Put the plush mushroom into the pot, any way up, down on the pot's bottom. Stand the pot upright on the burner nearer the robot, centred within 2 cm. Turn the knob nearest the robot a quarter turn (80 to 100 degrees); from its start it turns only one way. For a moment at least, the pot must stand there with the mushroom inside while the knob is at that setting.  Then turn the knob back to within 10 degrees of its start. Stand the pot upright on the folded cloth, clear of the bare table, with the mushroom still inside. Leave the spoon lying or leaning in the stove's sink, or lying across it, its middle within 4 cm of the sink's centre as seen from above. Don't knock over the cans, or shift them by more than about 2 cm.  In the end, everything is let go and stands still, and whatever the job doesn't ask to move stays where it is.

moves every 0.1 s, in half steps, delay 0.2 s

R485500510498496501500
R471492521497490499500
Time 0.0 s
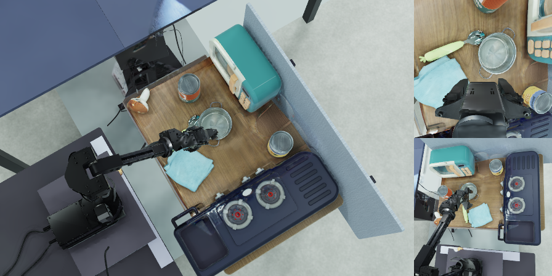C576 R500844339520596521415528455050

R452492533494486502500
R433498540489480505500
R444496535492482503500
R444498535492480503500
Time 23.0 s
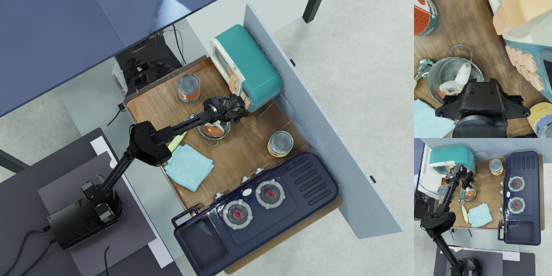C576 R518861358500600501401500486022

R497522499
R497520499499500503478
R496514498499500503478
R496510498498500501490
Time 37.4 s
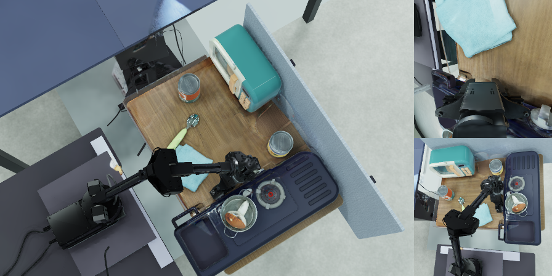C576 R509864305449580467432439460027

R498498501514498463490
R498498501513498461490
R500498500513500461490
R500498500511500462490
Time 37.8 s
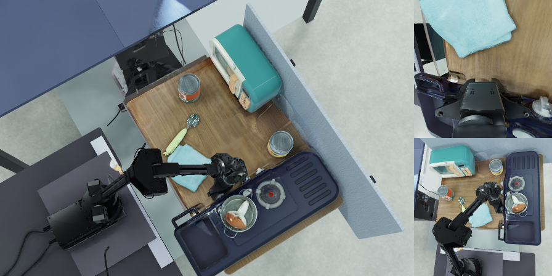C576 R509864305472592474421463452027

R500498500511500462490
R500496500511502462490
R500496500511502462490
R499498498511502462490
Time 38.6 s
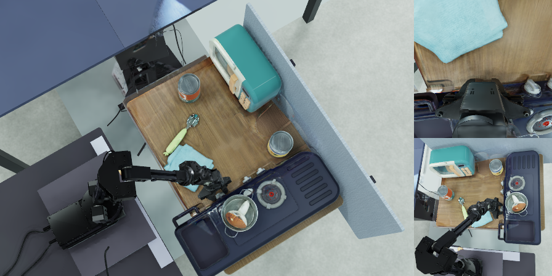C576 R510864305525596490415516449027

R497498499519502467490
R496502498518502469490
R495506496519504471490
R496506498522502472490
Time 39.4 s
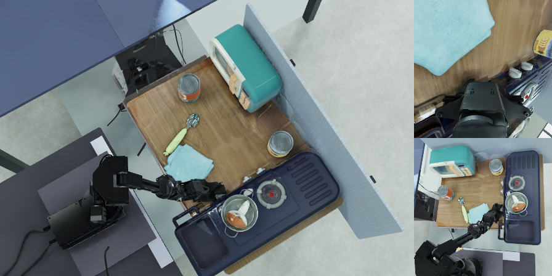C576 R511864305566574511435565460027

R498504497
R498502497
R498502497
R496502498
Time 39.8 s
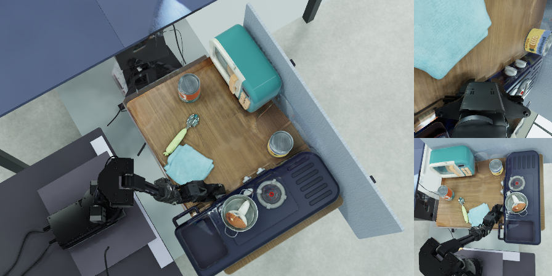C576 R511864305572567515440572464027

R496502498
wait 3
R500498504494500509490
R504494510487498517490
R501494509484496527490
R502494506482496531490
R499496506480498532490
R500496504479500530490
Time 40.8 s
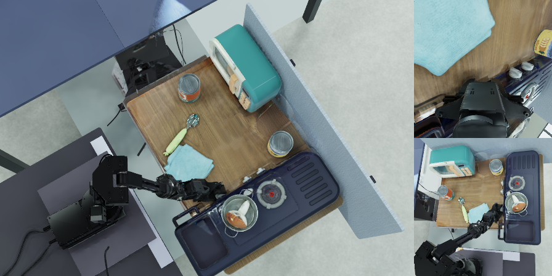C576 R510864305562578508431559458027

R499502506481498533490
R496506505483498537490
R499502506485498536490
R500500504488498536490
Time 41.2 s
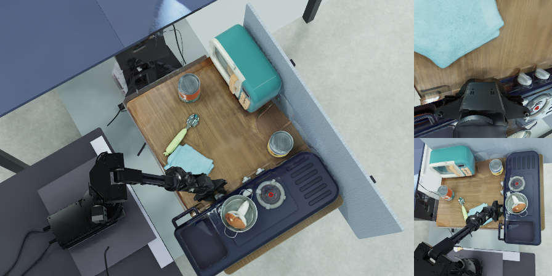C576 R510864305542591496420534451027

R500500504488498536490
R500500504488500536490
R500500504489500538490
R500498504489500538490
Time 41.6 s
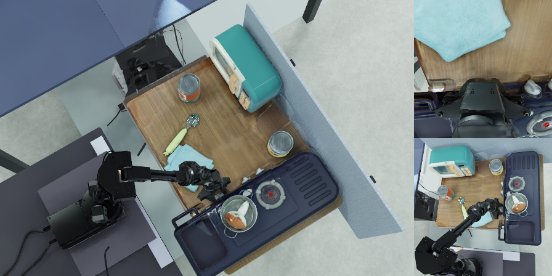C576 R509864304517598487415508448027

R502500506489502538490
R502500506486502537490
R499500506486502537490
R500500504486502537490
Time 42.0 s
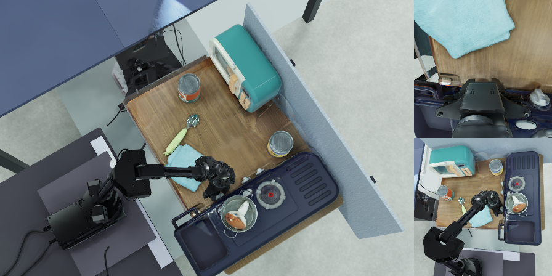C576 R509864304490597479416481449027

R499500503486502537490
R501498502486502537490
R499500503484504539490
R499500503484504539490
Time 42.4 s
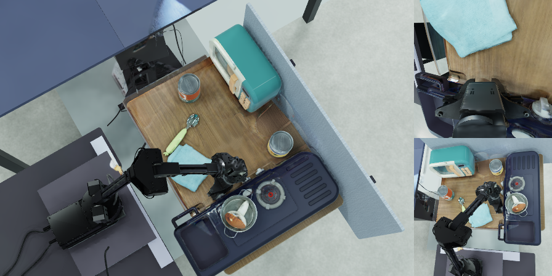C576 R509864304465589471424455453027

R499498503485502533490
R501500502487502527490
R500500500491500515490
R500500500494498506490
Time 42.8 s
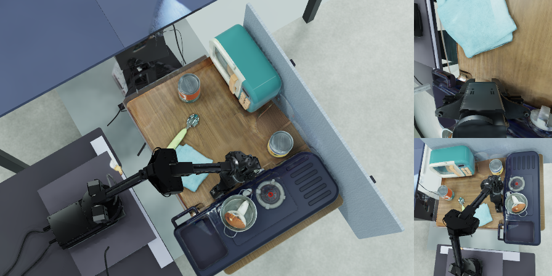C576 R509863305444576466435435461027

hold
hold
R500498500497498502514
R500498500497498502508
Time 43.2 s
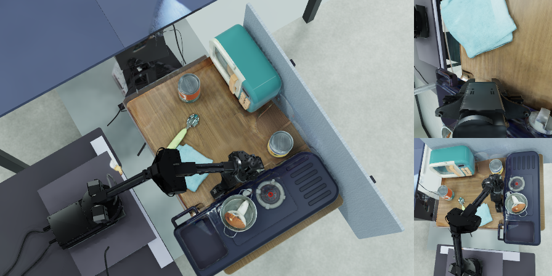C576 R509863305441573465438431462027

R498500501498498501505
hold
R504498502
hold
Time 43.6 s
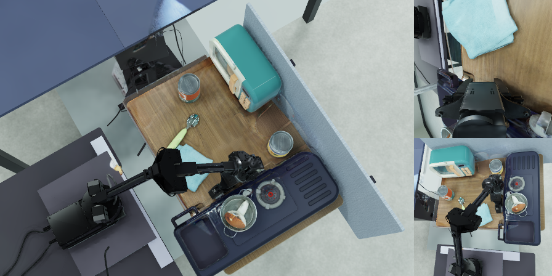C576 R508864305439571465439430463035

hold
R498494504499502498500
R494490509
R491484513501506497500
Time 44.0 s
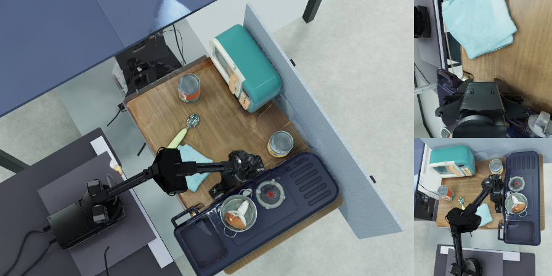C576 R508864305440571465439430463035

R487482517501508497500
R488470510500518493500
R489462505498526489500
R494458502499532484500
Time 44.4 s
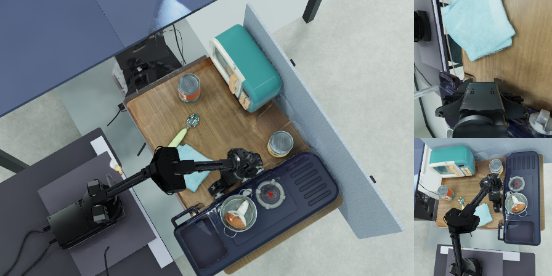C576 R508862307441573466436431466035

R500462500499534479500
R502466499499534479500
R500470496500536481500
R501476494500536481500
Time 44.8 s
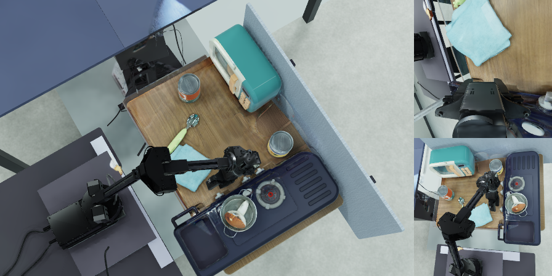C576 R507854309443578474423438482035

R501476494499536479500
R501478494499536479500
R501476494499536479500
R501476494499536479500
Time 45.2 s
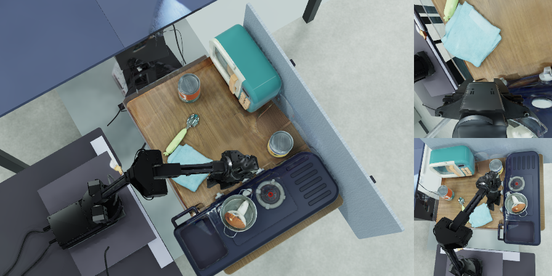C576 R507849309450585484414450503035

R503476493499536479500
R505480492499536479487
R510484489500536481487
R513490487500536481492
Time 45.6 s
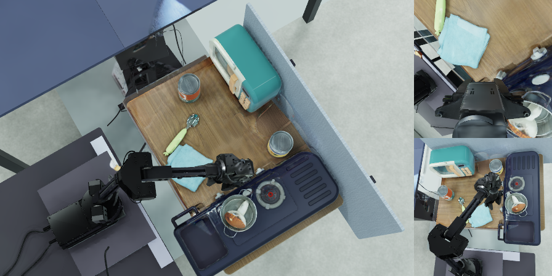C576 R508844308460591492411463526032

R515492483499536479500
R514494481499536479500
R514494481500536481500
R516494480500536481500
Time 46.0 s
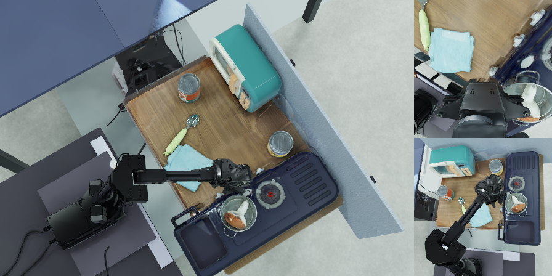C576 R511842306472596497415476547022

R515498479499536479500
R512500478498534482500
R509500480498528485500
R507502481499522487500
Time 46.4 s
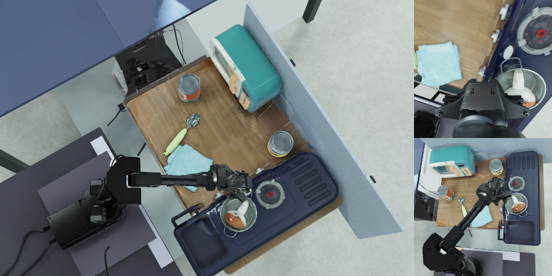C576 R515842303485599500426489567022

R501502487500514493500
R501502487500516493500
R506502484500522488500
R505502485499518491500
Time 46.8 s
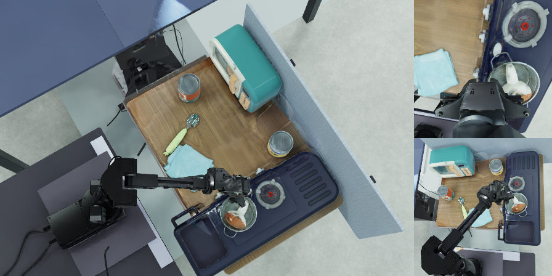C576 R516842301492600500435495576022

R503500486498512494500
R502502489498510494500
R501502490500508496500
R497500492
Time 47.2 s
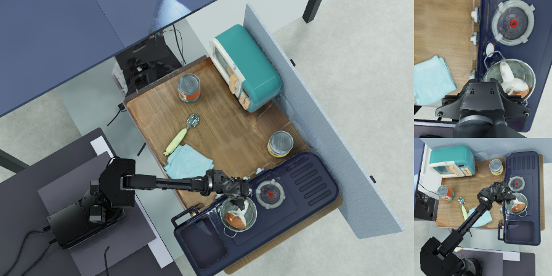C576 R517842299498600500442499582022

R497502492
R498500494
R500500493
R500500496
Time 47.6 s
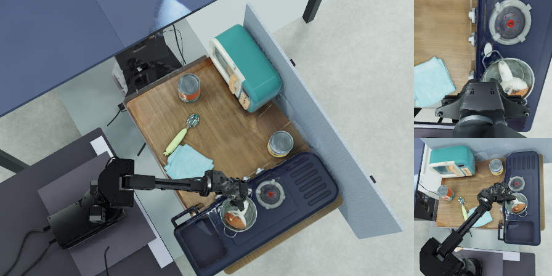C576 R517842299499600500444500583022

hold
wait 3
R498512501501500502500
R497526499500498504500
R497520499
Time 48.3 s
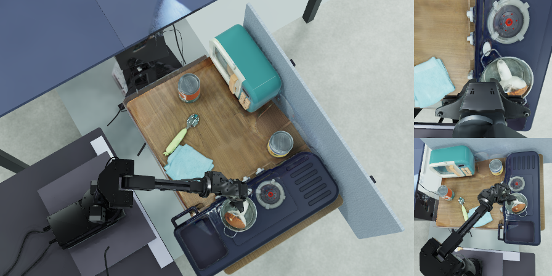C576 R517842298499600500445500583022

R498518501
R498522501
R497526499
R496524500
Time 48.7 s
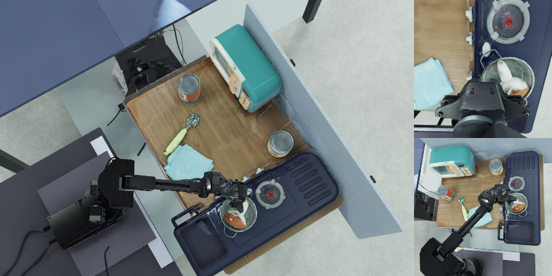C576 R517844298500600500445500583022

R497518502
R498516501
R498518501503500501500
R498518501
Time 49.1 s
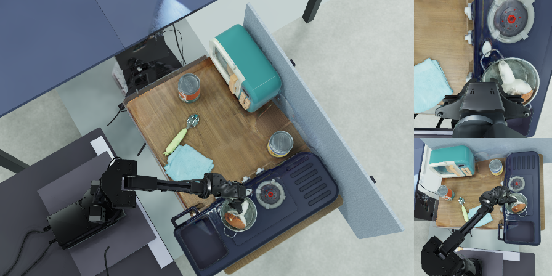C576 R517848298500600500445500583022

R498512501502500503477
R498506501501498502477
R498504501501498502490
R499506503502500503492
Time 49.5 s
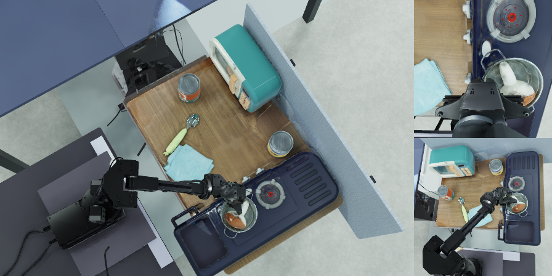C576 R517849297500600500445501584009

R497506502502500503492
R497504502501500502492
R498504501
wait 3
R500490507
R500476514500498500492
R486466526
R470460535
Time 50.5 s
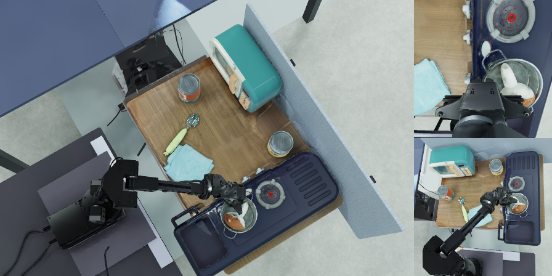C576 R517849297500600500445500583008

R456464547
R449464558500500500493
R463466550
R464472551501498494494
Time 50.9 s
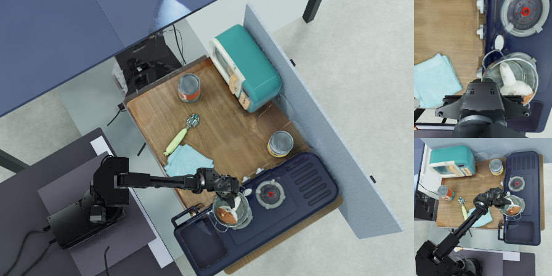C576 R510846303497600500446499584007

R456480557500500493494
R458482553500500493494
R456488554500498493494
R457494556500500493494
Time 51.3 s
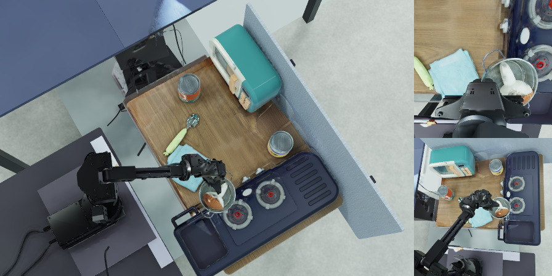C576 R501844312496600500447498585007

R456496554501498494494
R458502553501496494494
R458508550501498494494
R464508547
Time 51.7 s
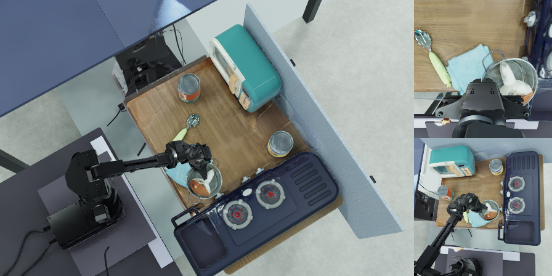C576 R492845321496600499448499586007

R477502534
R486502526
R487508520501502494494
R487508520
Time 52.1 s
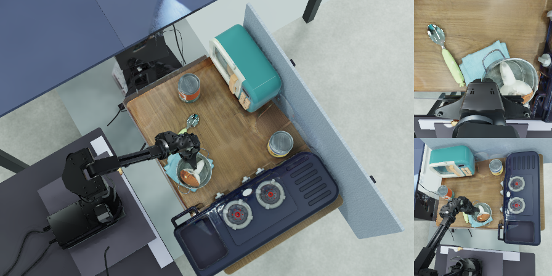C576 R486848328496600499448499585007

R489506519
R492504514501498497494
R493504512
R496502512
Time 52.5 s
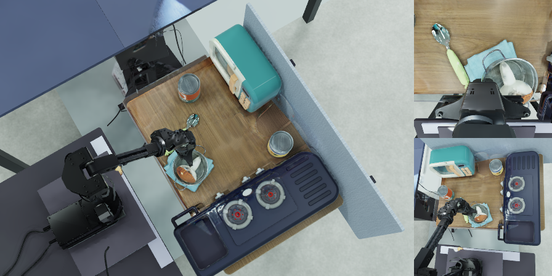C576 R484850330497600499449499586007

R496504512
R498504511
R498502511
R498498508
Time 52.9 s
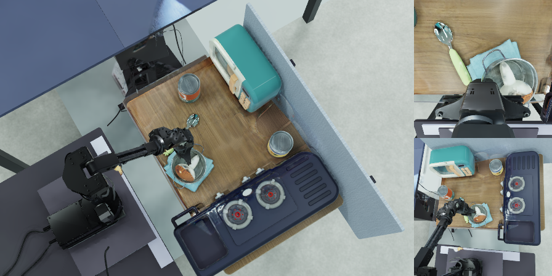C576 R482851332498600499448500586007

R502496506
R503494505
R504494507
R504494507
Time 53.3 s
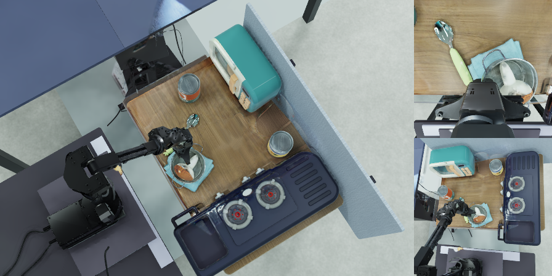C576 R482852332498600499448500586007

R502494506
R502494506
R502496503
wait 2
R504508500492500495494
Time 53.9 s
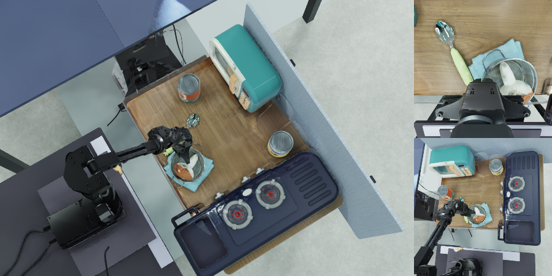C576 R482852332498600499448500586007

R504516500487500491494
R504526502483496487494
R504530502481496489494
R501528502483496492494
R499522503490496495494
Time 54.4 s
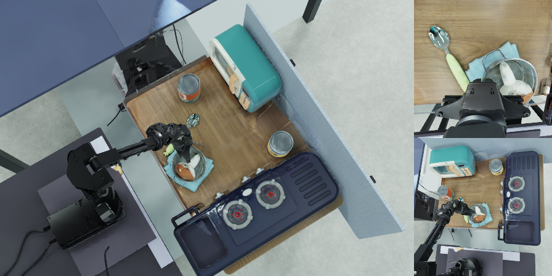C576 R483855333505600492451510587007

R500518500493496497494
R502516499496496498494
R499516498494498499494
R498516497
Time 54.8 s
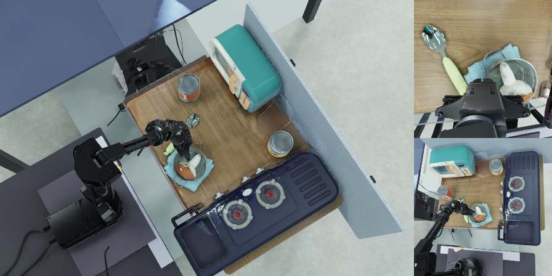C576 R483859334509599486451517585007

R498516497
R500510496
R500504496
hold
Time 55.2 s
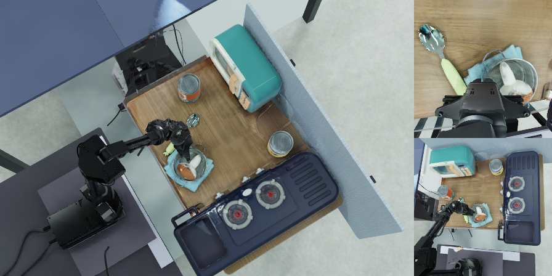C576 R483862334510598485451518585007

hold
hold
hold
hold
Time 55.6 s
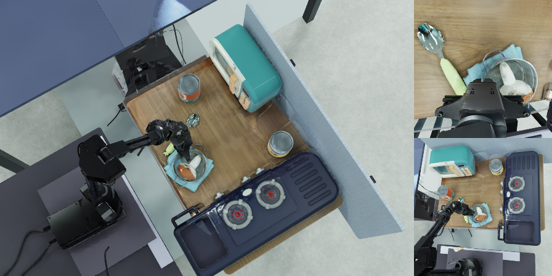C576 R483862334510598484450518585007

hold
R500502500
R500508500
R500506500500500500514
R500504500500500500514
R500504500500500500511
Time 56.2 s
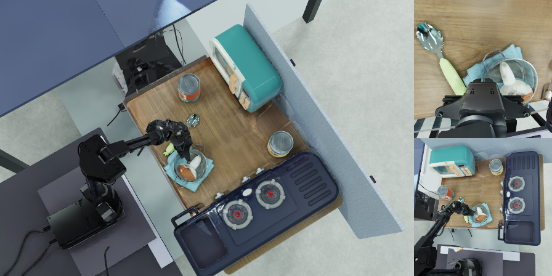C576 R483862333510598484450519584007

hold
hold
hold
hold
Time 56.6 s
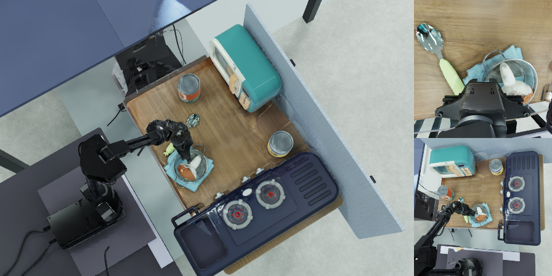C576 R484863334510598484450519584019

R499488503
R500476507503500501500
R499464510503498501500
R498456511503496501500
R498458527504486500518
R498464537504478502518
R497486544505474504511
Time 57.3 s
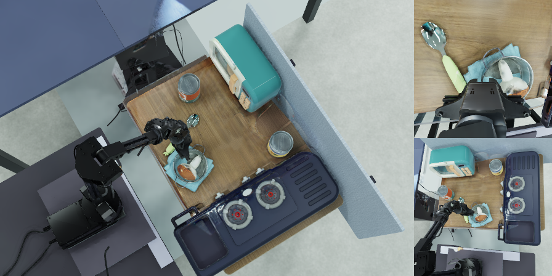C576 R483858334510598484447519583023

R497504544505474504500
R498510537504478502500
R499506524501486502500
R498508520502488503500
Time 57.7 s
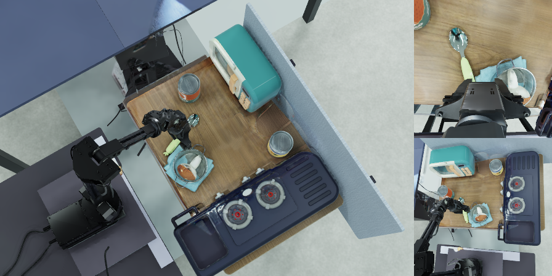C576 R483856341511599487434517573037

R500508522504488502500
R500508522504490502500
R498506520503490501500
R499506517503490501500
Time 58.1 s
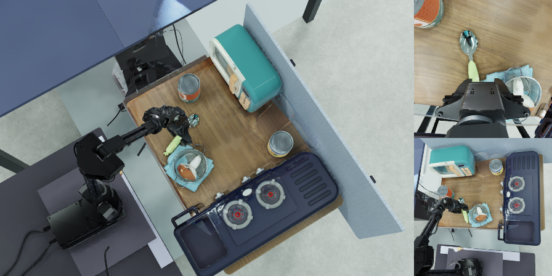C576 R482858344511599489427516567037

R499506517504488502500
R500506519504490502500
R502502515
R501500509
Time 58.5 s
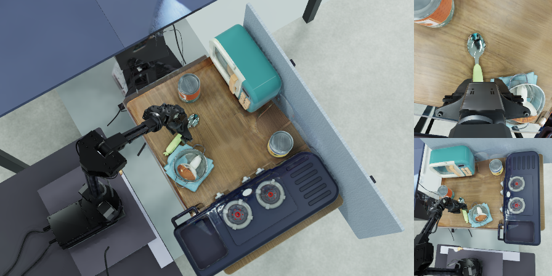C576 R482859346511599490422514561037

R502498506
R502496506
R502496506
R502498506
R500498504
